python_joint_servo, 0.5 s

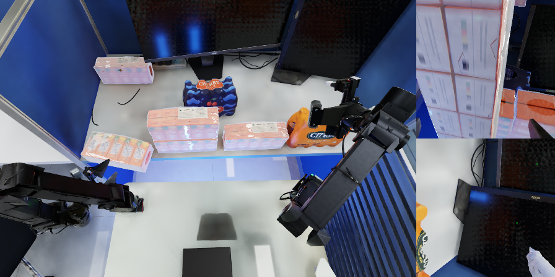R joints -46 41 67 -70 -48 -125, 211 -324 319, 85 15 -50, 50 8 86, 87. L joints 106 120 32 -77 50 77, 116 376 57, 90 -40 -20, 21 -3 98, 84. Camera -181 38 828, 47 -2 -88, -3 -100 1
right.servo_j([-0.803, 0.708, 1.175, -1.216, -0.832, -2.180])
right.gripper.move(0.087)
left.servo_j([1.848, 2.094, 0.552, -1.348, 0.871, 1.352])
left.gripper.move(0.084)

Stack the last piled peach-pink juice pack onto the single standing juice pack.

right.gripper.move(0.088)
left.servo_j([1.845, 2.112, 0.557, -1.296, 0.958, 1.338])
left.gripper.move(0.085)
